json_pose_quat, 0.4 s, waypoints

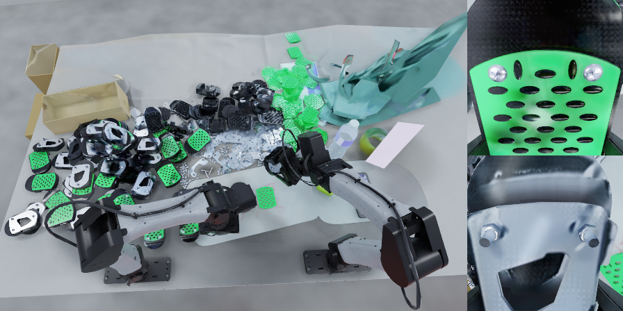R 290 -130 114, 40 59 -70, -52 -48 -70, 65. L 105 48 81, 0 0 -100, -1 -100 0, 65. Camera -103 11 924, 47 -1 -88, -4 -100 -1
{"right": {"position": [0.290, -0.130, 0.114], "rotation": [0.376, -0.857, 0.343, -0.086], "gripper": 0.065}, "left": {"position": [0.105, 0.048, 0.081], "rotation": [0.000, 1.000, -0.005, 0.002], "gripper": 0.065}}

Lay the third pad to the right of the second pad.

{"right": {"position": [0.299, -0.084, 0.150], "rotation": [0.534, -0.794, 0.261, -0.127], "gripper": 0.052}, "left": {"position": [0.092, 0.036, 0.033], "rotation": [-0.001, 0.999, 0.052, -0.008], "gripper": 0.052}}
